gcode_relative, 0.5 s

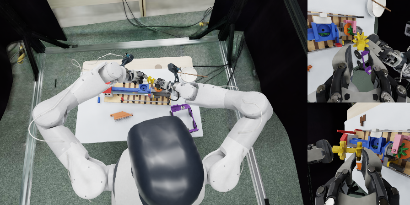R 504 -24 197, 55 68 -48, 3 -60 -80, 9. L 510 39 242, 23 -64 -73, 0 -75 66, 30. Camera 9 16 1235, 33 -2 -94, -5 -100 0

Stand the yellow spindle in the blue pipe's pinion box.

T1 G91 G1 X0.5 Y0.0 Z-0.3 A0.0 B0.0 C0.0 S0.0
T2 G91 G1 X2.8 Y-7.1 Z-5.5 A1.1 B0.2 C-1.0 S29.8
